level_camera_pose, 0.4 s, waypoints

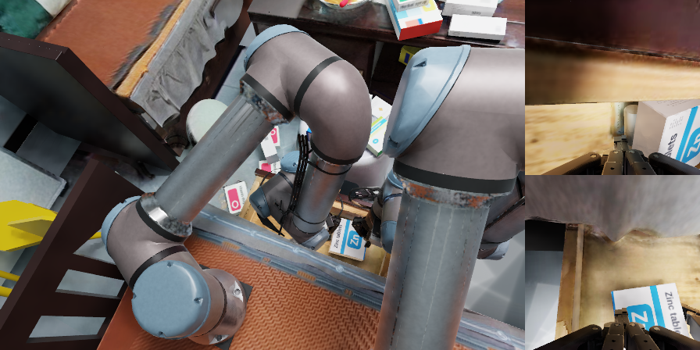R 109 997 212, -22 95 -24, -90 -11 41, 0. L -4 1075 251, 23 85 -47, 91 -36 -22, 1. Camera 1217, -18 90 40, 98 19 0
R527749303478595476410489541000 L499769313523585453591464478001

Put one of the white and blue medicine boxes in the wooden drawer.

R534747302478595476410490541000 L508769309518586451592468477000
